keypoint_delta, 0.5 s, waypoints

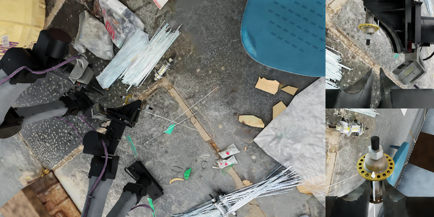R -310 582 -139, 21 50 84, 13 -87 48, 16. L -423 530 -96, 65 54 -53, -16 -58 -80, 11. Camera 758, -34 91 -24, 94 35 0

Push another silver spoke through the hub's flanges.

R577496464509487504505515489 L506504492505498502504503510
